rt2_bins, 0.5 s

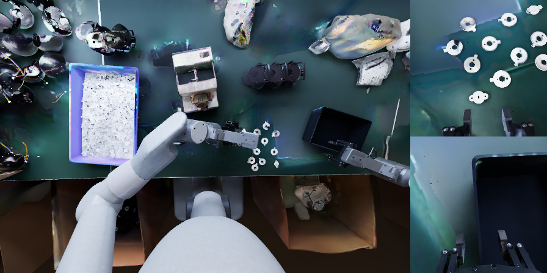R 208 -459 57, 22 37 -90, 94 -32 10, 40. L 273 -109 54, -11 -63 -77, -99 16 1, 37. Camera 329 2 734, -9 1 -100, -2 -100 -1

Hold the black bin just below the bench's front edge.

0 128 129 123 128 128 128 112 128 120 126 127 129 126 124
